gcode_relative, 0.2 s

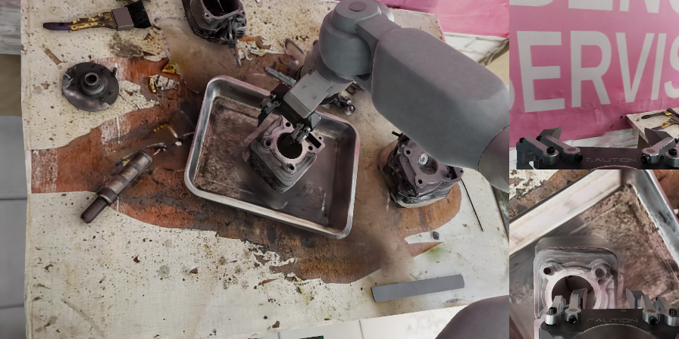R 508 -385 73, 0 0 -100, 75 67 0, 50. L 419 311 253, 92 -29 -25, -29 -96 1, 101. Camera 146 -2 847, 33 -38 -86, -13 -92 36

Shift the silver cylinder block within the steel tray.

T1 G91 G1 X-0.3 Y0.4 Z-4.2 A0.0 B0.0 C0.0 S49.3
